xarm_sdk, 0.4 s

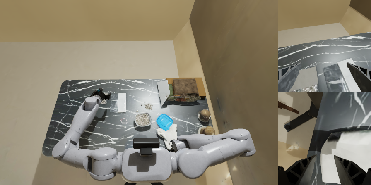R 102 -235 29, -2 -1 -100, 96 27 -2, 31. L 552 310 169, 77 -19 -61, -24 -97 0, 83. Camera -40 25 1238, 48 1 -88, -1 -100 -1
right.set_servo_cartesian([102.0, -235.1, 29.3, -178.9, 0.2, 105.7])
right.set_gripper_position(315)
left.set_servo_cartesian([552.2, 310.5, 168.6, -179.9, -52.4, -14.0])
left.set_gripper_position(850)

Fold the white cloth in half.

right.set_servo_cartesian([99.5, -236.2, 21.0, -179.7, 0.3, 107.0])
right.set_gripper_position(304)
